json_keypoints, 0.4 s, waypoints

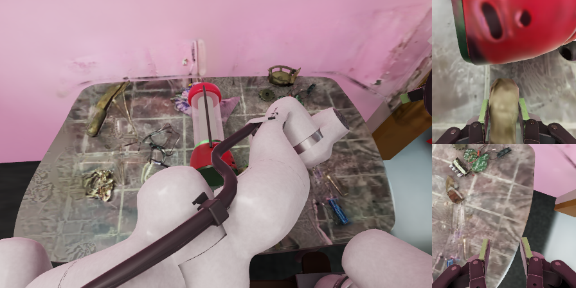R 459 -538 307, 39 16 -91, 39 -92 0, 45. L 386 -135 23, -3 58 -82, 100 6 0, 41. Camera 5 9 855, 51 -4 -86, -5 -100 1
{"right": {"points": [412.8, -556.6, 415.8, 446.6, -507.6, 306.6, 471.8, -567.9, 306.9]}, "left": {"points": [389.5, -204.2, 120.5, 416.3, -133.2, 22.7, 355.1, -136.7, 22.5]}}

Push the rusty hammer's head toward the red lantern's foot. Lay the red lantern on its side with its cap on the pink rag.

{"right": {"points": [412.7, -556.7, 415.8, 446.5, -507.5, 306.6, 471.7, -568.2, 306.8]}, "left": {"points": [382.3, -182.2, 122.6, 389.0, -112.7, 24.4, 368.1, -113.9, 24.4]}}
